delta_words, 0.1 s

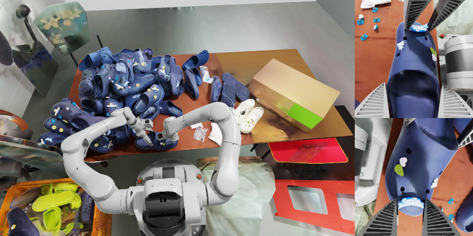R -44 1219 631, -1 96 29, -32 -28 91, 54. L -192 1222 632, 38 93 1, 9 -3 -100, 105. Camera 1298, 0 84 55, 100 1 0

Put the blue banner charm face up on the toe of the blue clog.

R right 1 down 1 tipaway 0 close 10 L right 0 close 7
